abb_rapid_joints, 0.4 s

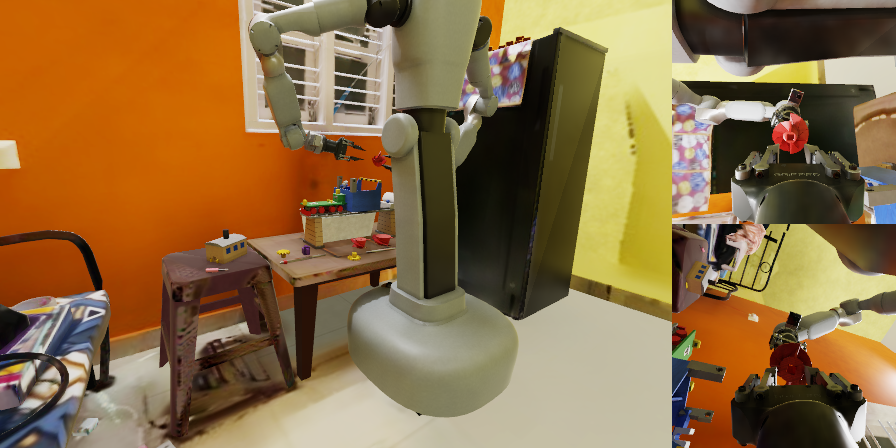R joints -45 44 -71 78 -69 -18 70, 220 -16 387, 29 93 23, -35 -11 93, 36. L joints 4 -32 94 -88 72 -31 -55, 246 71 410, -28 -93 -23, 3 23 -97, 34. Camera -814 885 450, 81 -53 -25, -54 -84 1
T_ROB_R: MoveAbsJ [-45.0,43.5,-71.2,78.2,-68.9,-18.4,69.5], vmax, fine, tool0;
T_ROB_R: g_MoveTo 36.3;
T_ROB_L: MoveAbsJ [3.8,-32.5,93.7,-87.5,71.7,-31.4,-54.8], vmax, fine, tool0;
T_ROB_L: g_MoveTo 34.3;

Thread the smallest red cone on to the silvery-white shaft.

T_ROB_R: g_MoveTo 0.0;
T_ROB_L: MoveAbsJ [7.2,-24.1,96.6,-87.8,56.5,-33.6,-42.1], vmax, fine, tool0;
T_ROB_L: g_MoveTo 34.7;
